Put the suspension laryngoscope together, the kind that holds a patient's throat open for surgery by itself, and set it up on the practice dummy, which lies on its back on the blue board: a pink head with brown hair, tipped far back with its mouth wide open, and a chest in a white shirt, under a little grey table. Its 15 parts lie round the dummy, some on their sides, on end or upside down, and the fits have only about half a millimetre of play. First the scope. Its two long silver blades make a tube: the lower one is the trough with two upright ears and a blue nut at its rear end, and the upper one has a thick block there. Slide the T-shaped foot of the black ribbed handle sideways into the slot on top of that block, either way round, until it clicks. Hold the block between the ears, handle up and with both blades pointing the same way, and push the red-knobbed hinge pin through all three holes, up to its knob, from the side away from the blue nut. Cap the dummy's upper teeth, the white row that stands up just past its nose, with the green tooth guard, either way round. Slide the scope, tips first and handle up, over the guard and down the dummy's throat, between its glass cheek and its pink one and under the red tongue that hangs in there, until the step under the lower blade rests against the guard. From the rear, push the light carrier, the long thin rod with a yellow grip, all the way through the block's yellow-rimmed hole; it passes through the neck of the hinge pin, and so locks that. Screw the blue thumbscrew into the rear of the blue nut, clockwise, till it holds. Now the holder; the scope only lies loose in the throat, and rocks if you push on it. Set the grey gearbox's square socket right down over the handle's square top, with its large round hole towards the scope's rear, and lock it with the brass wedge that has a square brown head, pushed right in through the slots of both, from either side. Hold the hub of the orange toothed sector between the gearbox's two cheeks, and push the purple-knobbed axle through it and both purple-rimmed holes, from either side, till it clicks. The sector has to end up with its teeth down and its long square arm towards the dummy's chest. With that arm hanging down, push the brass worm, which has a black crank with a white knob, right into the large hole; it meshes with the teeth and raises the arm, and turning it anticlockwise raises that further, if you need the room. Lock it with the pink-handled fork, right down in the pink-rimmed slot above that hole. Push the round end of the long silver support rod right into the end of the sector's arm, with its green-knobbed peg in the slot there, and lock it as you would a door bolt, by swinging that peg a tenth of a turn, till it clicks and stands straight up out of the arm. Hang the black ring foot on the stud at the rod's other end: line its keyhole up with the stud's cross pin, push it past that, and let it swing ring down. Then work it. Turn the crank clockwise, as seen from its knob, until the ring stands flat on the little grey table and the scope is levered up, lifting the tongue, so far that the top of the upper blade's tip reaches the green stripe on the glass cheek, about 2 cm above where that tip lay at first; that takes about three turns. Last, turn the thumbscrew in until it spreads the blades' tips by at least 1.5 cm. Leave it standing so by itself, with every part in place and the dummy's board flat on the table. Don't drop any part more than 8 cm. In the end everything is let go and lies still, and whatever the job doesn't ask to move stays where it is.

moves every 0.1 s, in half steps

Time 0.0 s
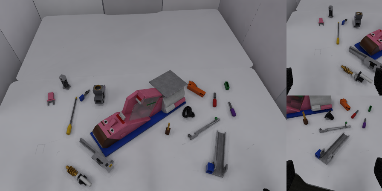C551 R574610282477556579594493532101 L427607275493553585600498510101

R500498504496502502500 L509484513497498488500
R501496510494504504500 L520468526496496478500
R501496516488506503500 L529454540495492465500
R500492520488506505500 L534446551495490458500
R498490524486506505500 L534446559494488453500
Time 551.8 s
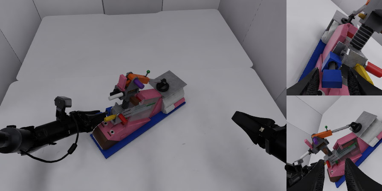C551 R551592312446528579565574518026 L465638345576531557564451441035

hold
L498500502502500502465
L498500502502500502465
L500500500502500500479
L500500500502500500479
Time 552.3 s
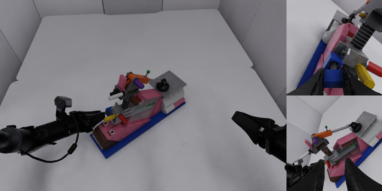C551 R551592312446528579565574518026 L464638346576531557565453440021

L500500500500500500479
hold
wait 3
L500500500532512525490
L500500500566526549490
L500500500591536569490
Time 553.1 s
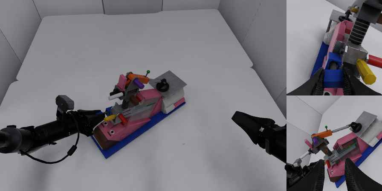C551 R551592312446528579565574518026 L464638346576531557565477427021

L502500500600538576490
L502500500579532562490
L502498500559524547490
L502498500542518533490
L502498500536516531490
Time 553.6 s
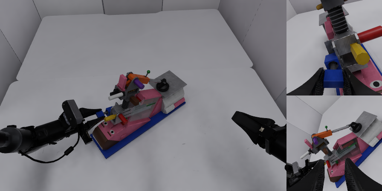C551 R551592312446528579565574518026 L465638346575531558547536419021

L502498502536516531490
L502498502536516533490
L502498500536516533490
L504498500535516535490
L504498502537518535490
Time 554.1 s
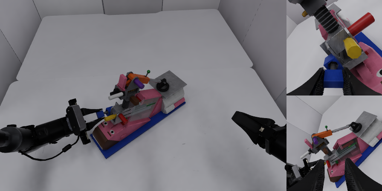C551 R551592312446528579565574518026 L465638346575533558530561427021

L504498500537518535490
L504498500537518535490
L504498500535518535490
L504498500536520533490
L504498500536520533490
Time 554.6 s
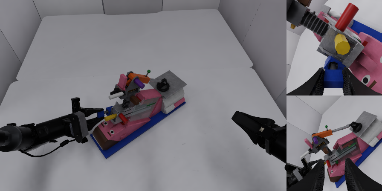C551 R551592312446528579565574518026 L465638346574534557510579440021

L504498500536518533490
L504500500535518535490
L504500500535520535490
L504498500535520535490
L504500500535520535490
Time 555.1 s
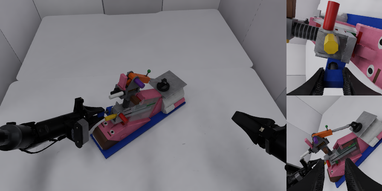C551 R551592312446528579565574518026 L465638346574536557485591462021

L504500500535520535490
L504500500536520533490
L504500500536520533490
L504500500536520533490
L504500500535520535490
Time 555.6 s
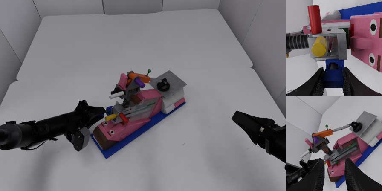C551 R551592312446528579565574518026 L465638346574537556464592486021

L504500500535520535490
L504500500535520535490
L504500500535520535490
L504500500535522535490
L504500500535522535490
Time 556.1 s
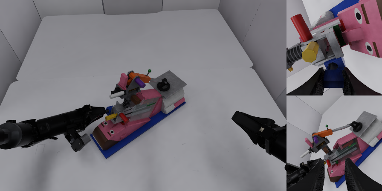C551 R551592312446528579565574518026 L465637347573539556446583512021

L504500500535522535490
L504500500535520535490
L504500500534520533490
L504502500524514524490
L502502500513510515490
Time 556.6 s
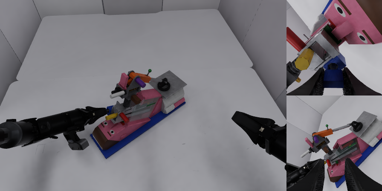C551 R551592312446528579565574518026 L466637347573540556436568535021

L502502500505506508490
L502502500504504506490
L502502498502502506490
L502502498502502506490
L502502498502502506490
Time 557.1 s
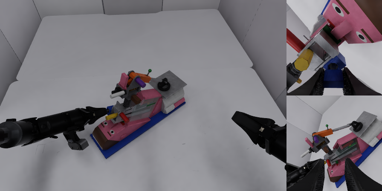C551 R551592312446528579565574518026 L466637347573540556435567536021

hold
L502502500509506511490
L502502500515510515490
L502502500521514520490
L502502500523514520490
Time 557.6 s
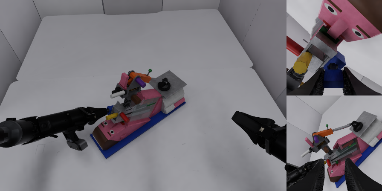C551 R551592312446528579565574518026 L466637347572542555432557546021

L502502500515510513490
L502502500507506509490
hold
hold
hold
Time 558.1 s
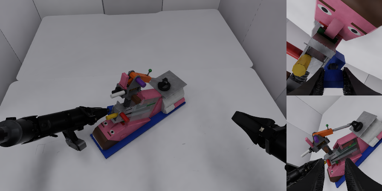C551 R551592312446528579565574518026 L466637347572542555431551551021

hold
hold
hold
L500502498
L500500498
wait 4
L500500498500500500515
L500500498500500498515
L500500498500500498512
hold
hold
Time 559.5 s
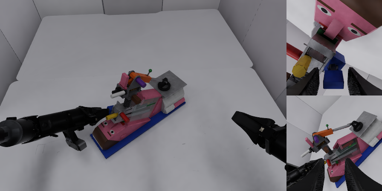C551 R551592312446528579565574518026 L466637347572543555431551551035

hold
hold
hold
hold
hold
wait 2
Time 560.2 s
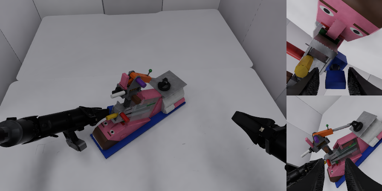C551 R551592312446528579565574518026 L466637347573542554431551552035

hold
hold
L500500500500498500465
L500500500500500500465
L500500500500500502479
L500500500500500502479
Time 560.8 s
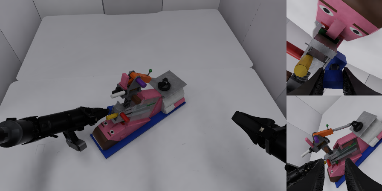C551 R551592312446528579565574518026 L466637347572542555431551551022

L500500500500500502479
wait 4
L498502500490494493490
L498502500481488484490
L498502500475486480490
L498502498474484476490
L500502498472484474490
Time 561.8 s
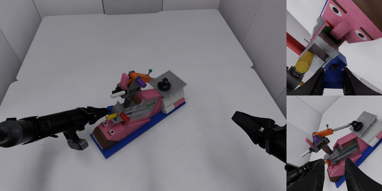C551 R551592312446528579565574518026 L466637347572542555433563539022

L500502498470484474490
L500502498470482472490
L500502498470482472490
L500502498480488478490
L500502498487494487490
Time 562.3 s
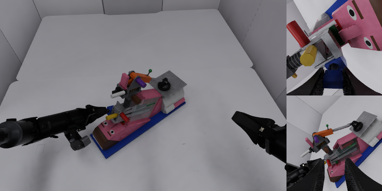C551 R551592312446528579565574518026 L466637347572541555440577521022

L500502498495498492490
L500502498496498494490
L500502498498500496515
L500502498498500496515
L500502498498500496512
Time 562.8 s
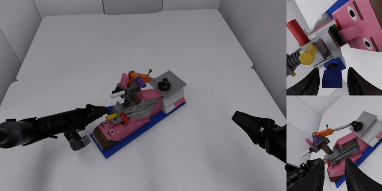C551 R551592312446528579565574518026 L466637347572541555441579519034

hold
hold
hold
hold
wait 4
L481488484
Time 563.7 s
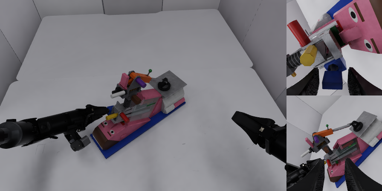C551 R551592312446528579565574518026 L466637346573540555442579519035

L466478473
L466474471
L470476470
L472480472504504504500
L474482474504504504500
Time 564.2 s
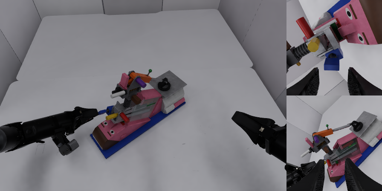C551 R551592312446528579565574518026 L459633342573540556443580517035

L478484478
L483488481
L487490483
L489490483
L489490483
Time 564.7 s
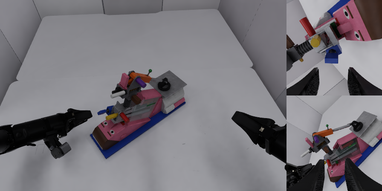C551 R551592312446528579565574518026 L455632339573540556443580518035

L487490485
L491492487
L495494490
L499496492
L500496494
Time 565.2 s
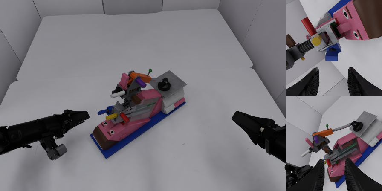C551 R551592312446528579565574518026 L453631337573539556443580518035

L500496496
L500496496
L500496496
hold
hold
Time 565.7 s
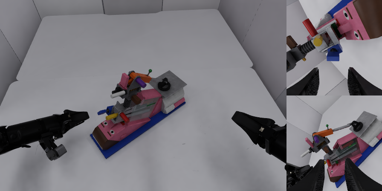C551 R551592312446528579565574518026 L453630337573540556442579519035

hold
hold
hold
hold
hold
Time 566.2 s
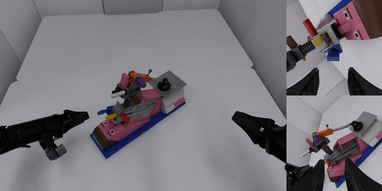C551 R551592312446528579565574518026 L453630337573540555442579519035

hold
hold
hold
hold
hold
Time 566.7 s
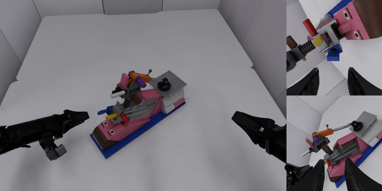C551 R551592312446528579565574518026 L453630337573540555442579519035

hold
hold
hold
hold
hold
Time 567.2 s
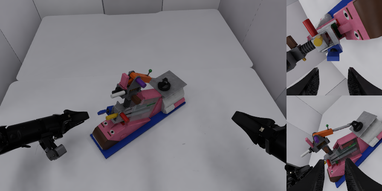C551 R551592312446528579565574518026 L453630337573540555442579519035

done
